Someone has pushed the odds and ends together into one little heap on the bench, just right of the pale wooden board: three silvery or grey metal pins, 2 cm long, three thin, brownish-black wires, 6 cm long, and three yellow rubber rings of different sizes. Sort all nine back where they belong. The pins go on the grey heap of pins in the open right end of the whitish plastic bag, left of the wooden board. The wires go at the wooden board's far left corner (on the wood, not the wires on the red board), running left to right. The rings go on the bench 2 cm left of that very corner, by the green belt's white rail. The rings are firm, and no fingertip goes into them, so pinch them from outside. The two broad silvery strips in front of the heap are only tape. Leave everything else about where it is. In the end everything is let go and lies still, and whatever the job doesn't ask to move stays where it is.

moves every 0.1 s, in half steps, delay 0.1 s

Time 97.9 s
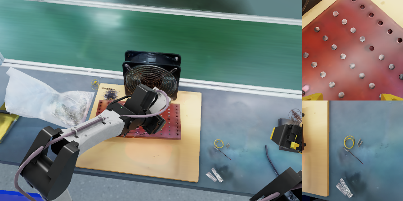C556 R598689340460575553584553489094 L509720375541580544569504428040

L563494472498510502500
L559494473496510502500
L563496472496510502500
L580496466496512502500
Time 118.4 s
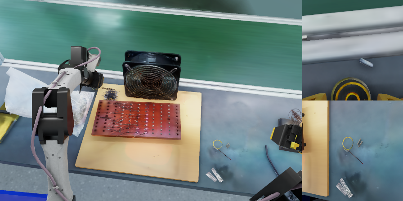C556 R598689340460575553584553489094 L442740434512584552597501477035

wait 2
L500478504504500500500
L501458506508500499500
L501420508516500500500
L499384512524500501500
L506370497526502501513
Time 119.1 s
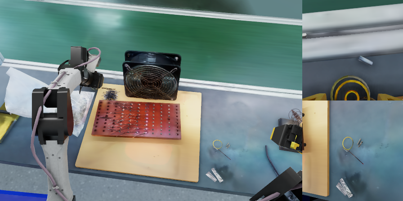C556 R598689340460575553584553489094 L442737433512584553597501477035

L510372481526504501513
L515408456516506500507
L521442439510510501500
L527462428506512501500
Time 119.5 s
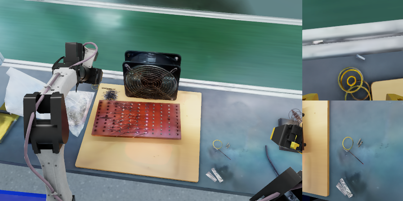C556 R598689340460575553584553489094 L442725427512579560597503477047

L533464423506516501500
L537456425506516499500
L539452425508518499500
L534454447510516499500
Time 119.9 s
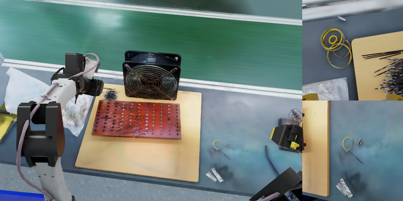C556 R598689340460575553584553489094 L445724413513581557596504472047

L542460448510516497500
L547464442508518497500
L552468435506518497500
L561464440508518497500
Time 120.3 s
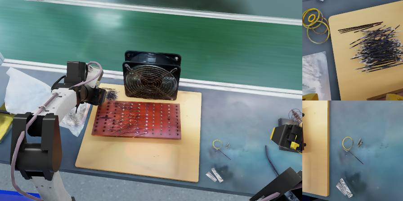C556 R598689340460575553584553489094 L451723403516581556594504467047

L570466443506518497500
L576470442506518497500
L554474463506512497500
L555476469504508498500
